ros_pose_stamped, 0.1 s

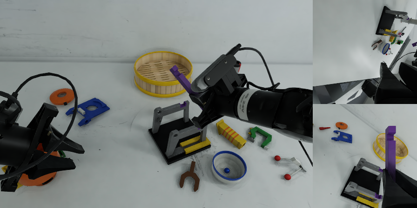R 395 -76 196, 73 49 -47, 65 -70 28, 12. L 240 160 189, 28 -67 -68, 51 -50 70, 27. Camera 14 19 515, 74 -1 -67, 0 -100 1
right_pose: {position: {x: 0.3951, y: -0.0760, z: 0.1965}, orientation: {x: -0.770, y: -0.379, z: -0.508, w: 0.069}}
right_gripper: {position: 0.0119}
left_pose: {position: {x: 0.2395, y: 0.1597, z: 0.1888}, orientation: {x: 0.866, y: 0.304, z: 0.024, w: 0.397}}
left_gripper: {position: 0.0271}

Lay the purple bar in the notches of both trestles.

right_pose: {position: {x: 0.3638, y: -0.0742, z: 0.1963}, orientation: {x: -0.737, y: -0.423, z: -0.519, w: 0.097}}
right_gripper: {position: 0.0102}
left_pose: {position: {x: 0.2380, y: 0.1498, z: 0.1885}, orientation: {x: 0.848, y: 0.341, z: -0.033, w: 0.404}}
left_gripper: {position: 0.0278}
